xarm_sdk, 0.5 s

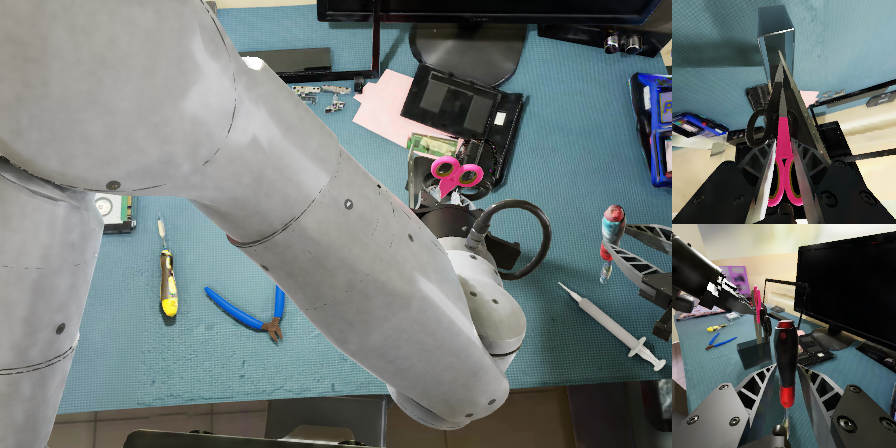R 284 -313 190, 57 71 -41, 78 -62 0, 23. L 328 -128 194, 73 -10 -68, 24 96 11, 18. Camera 103 -21 807, 28 2 -96, 7 -100 0
right.set_servo_cartesian([283.6, -313.2, 190.0, 179.7, -65.7, 51.7])
right.set_gripper_position(249)
left.set_servo_cartesian([327.5, -128.1, 194.1, 170.4, 46.8, 159.0])
left.set_gripper_position(191)

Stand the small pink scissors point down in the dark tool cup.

right.set_servo_cartesian([283.5, -313.2, 189.7, 179.7, -65.7, 51.7])
right.set_gripper_position(0)
left.set_servo_cartesian([324.8, -128.2, 136.5, 168.8, 47.3, 157.4])
left.set_gripper_position(0)
